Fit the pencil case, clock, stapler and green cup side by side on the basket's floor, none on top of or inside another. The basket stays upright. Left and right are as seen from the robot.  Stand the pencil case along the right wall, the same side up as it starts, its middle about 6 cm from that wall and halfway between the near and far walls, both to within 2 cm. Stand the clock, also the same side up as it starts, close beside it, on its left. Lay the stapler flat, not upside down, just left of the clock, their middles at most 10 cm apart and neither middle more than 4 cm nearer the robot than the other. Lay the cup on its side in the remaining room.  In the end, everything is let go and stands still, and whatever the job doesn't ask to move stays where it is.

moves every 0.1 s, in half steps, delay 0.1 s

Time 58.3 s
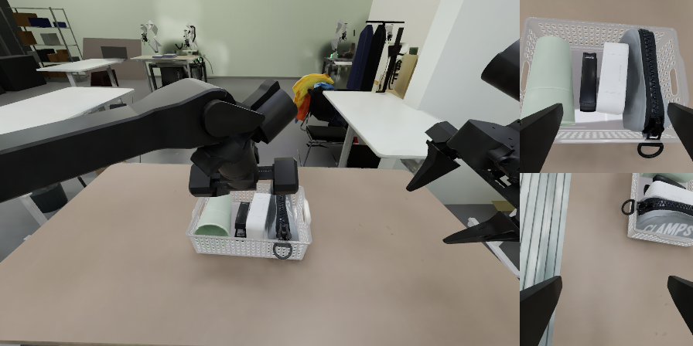C534 R563553308451586512496484599085 L498570341511582556599490495086

done
